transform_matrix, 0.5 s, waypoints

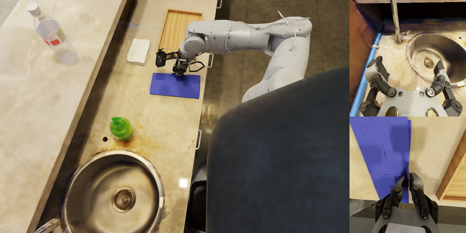R 265 -564 30, 26 1 -96, 3 -100 0, 8. L 347 231 131, 94 -17 -28, -17 -98 4, 121. Camera 213 -2 844, 4 -38 -92, -99 -12 0
right matrix: 0.965 0.033 0.262 0.265 0.030 -0.999 0.013 -0.564 0.262 -0.005 -0.965 0.030; gripper: 0.008
left matrix: 0.284 -0.170 0.944 0.347 -0.011 -0.985 -0.174 0.231 0.959 0.039 -0.281 0.131; gripper: 0.121

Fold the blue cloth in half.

right matrix: 0.962 0.039 0.270 0.267 0.037 -0.999 0.010 -0.566 0.271 0.000 -0.963 0.027; gripper: 0.000
